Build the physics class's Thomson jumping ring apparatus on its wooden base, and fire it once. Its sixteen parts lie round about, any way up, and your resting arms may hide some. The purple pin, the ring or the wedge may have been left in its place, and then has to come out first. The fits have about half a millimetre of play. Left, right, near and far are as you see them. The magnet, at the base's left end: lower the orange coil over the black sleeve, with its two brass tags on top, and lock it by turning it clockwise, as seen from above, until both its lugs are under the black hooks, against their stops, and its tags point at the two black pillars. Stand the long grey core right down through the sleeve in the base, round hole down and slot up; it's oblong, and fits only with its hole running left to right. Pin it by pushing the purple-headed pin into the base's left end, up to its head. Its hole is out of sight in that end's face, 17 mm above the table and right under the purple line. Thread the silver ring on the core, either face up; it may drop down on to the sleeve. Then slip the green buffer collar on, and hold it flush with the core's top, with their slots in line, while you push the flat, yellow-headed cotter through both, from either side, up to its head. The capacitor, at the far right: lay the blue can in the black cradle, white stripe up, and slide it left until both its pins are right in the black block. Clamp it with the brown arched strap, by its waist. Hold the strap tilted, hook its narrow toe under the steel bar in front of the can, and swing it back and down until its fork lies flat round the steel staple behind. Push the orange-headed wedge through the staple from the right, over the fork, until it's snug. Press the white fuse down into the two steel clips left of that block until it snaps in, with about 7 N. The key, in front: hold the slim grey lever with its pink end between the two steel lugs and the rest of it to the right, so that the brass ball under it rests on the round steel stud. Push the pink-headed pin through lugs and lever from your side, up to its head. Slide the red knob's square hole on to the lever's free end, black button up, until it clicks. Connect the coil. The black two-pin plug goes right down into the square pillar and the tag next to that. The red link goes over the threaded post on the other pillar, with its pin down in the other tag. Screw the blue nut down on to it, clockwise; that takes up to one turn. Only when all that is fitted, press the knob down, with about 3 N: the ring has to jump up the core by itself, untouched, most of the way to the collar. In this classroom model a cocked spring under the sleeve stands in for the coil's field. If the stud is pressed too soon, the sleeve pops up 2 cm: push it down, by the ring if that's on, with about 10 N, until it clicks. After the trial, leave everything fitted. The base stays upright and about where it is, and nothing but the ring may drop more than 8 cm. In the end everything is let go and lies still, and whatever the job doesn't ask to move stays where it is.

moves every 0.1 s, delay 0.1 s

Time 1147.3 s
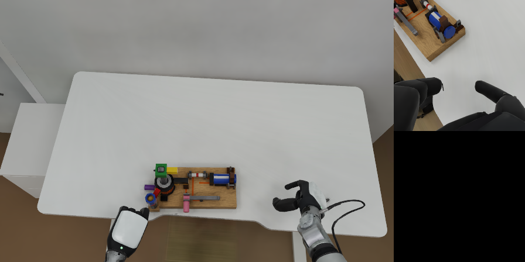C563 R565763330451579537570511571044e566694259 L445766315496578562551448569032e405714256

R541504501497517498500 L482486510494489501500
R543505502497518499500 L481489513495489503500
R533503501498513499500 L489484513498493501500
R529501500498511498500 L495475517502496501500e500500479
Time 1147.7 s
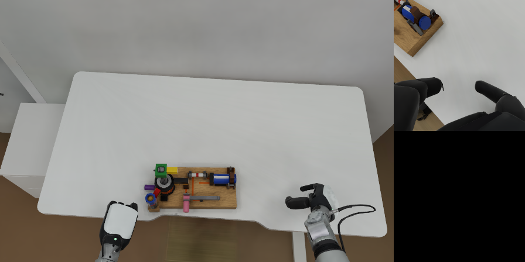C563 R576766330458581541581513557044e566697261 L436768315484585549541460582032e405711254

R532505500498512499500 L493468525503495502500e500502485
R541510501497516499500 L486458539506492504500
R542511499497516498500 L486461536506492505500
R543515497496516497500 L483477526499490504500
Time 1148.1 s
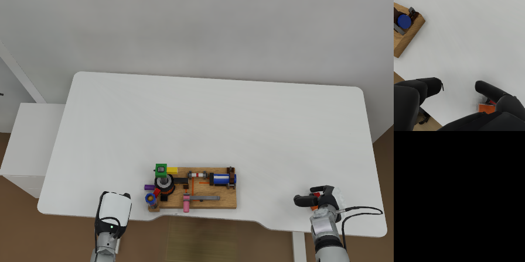C563 R584769332463582544588515546044e566701265 L432760323477585547533462586032e405713251

R542518495496515497500 L479486524496489505500
R539518495496514497500 L478486524497489506500
R531509493497510496500 L483493514498492505500
R523508493498507497500 L486495512499494505500
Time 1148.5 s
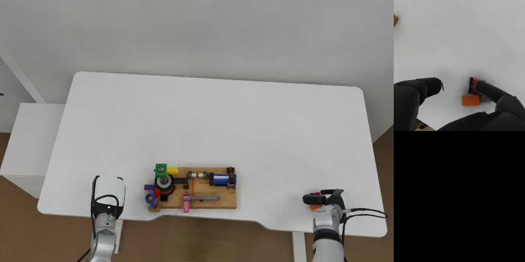C563 R593775332470584546593515533044e564707269 L427756330470587538523468592032e406717256

R516509495498504498500 L487494514500495504500
R514510497498504498500 L488490517501495504500
R514507496498503497500 L488492514500496504500
R513505496499503497500 L490492512501497504500
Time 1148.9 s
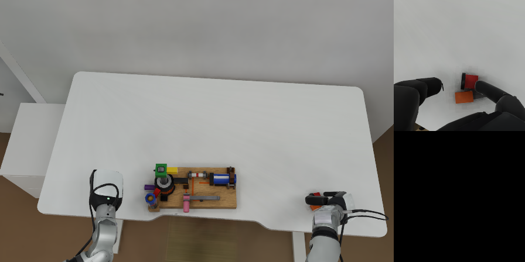C563 R595779332471584546594516530044e563710272 L425756334466588534519471594032e407721260

R511503496499502497500 L491492509502497504500e502507504
R509504497499502498500 L494493506502498503500e502506502
R508506497499501498500 L493489506504499503500
R508507498 L492487506505499503500
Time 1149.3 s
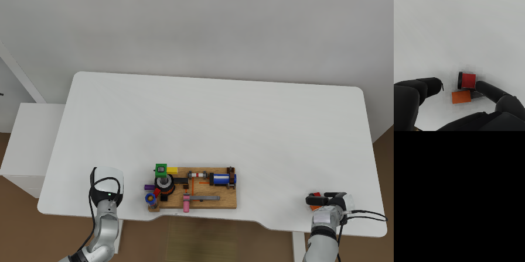C563 R596781332472584546594516529044e562712273 L424757335464588531518474595032e407722262

R508506498499501497500 L494489506505499502500
R509503496498501497500 L495489506504499502500
R509500495498501497500 L495491505504499502500
R508499496499501498500 L497494503
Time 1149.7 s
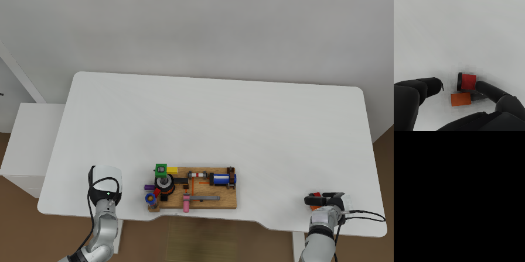C563 R596782333472584546595515529044e561714274 L423755336463587534518471594032e407722262

R507500496 L498496501
R507500496
R507500495
R505500496
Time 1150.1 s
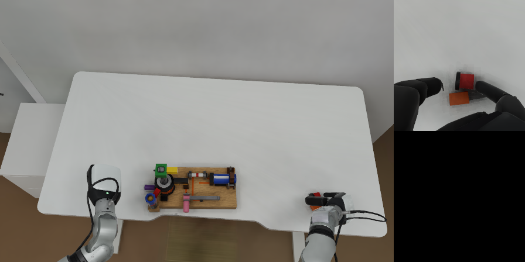C563 R597782332473584546595515528044e561714274 L423754336462586535518470594032e407722262

R504500498
R503499498
R502499499
hold
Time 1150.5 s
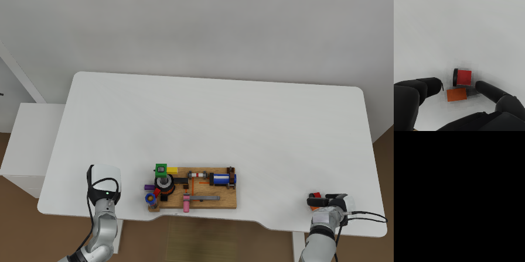C563 R597782332473585546595514528044e561714274 L423754336463586535518470594032e407722261

hold
hold
R499512503500502500500
R498522506499503500500
R503517504499503498500
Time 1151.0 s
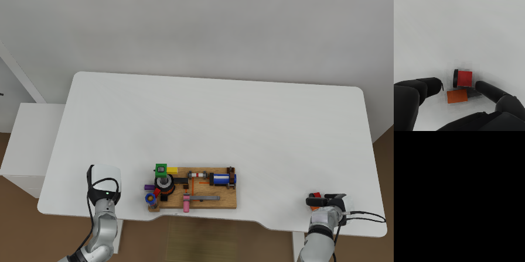C563 R595787333473585546595516527044e559716276 L423754336463586535518470594032e407722261

R507509502500502497500
R504508502
R499508504
R502505502
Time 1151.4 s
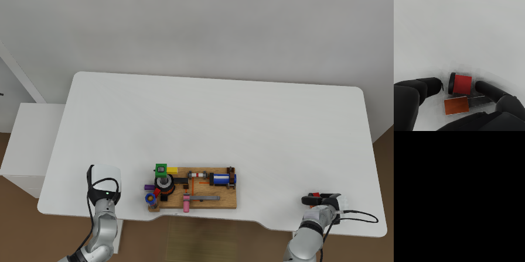C563 R595791335475585547596515525044e554721281 L423754336463586535518470594032e407722261

R504501500
R504500499
R503499499499499499460
R500500500499498499460
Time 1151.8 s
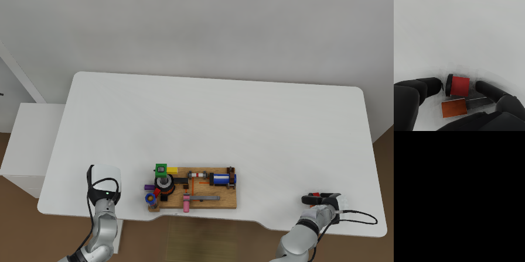C563 R596791335475584548596514524030e551722283 L423754336463586535518470594032e407722261

R500500500499498499476
R499500500499499500476
R499500500499499500476
hold
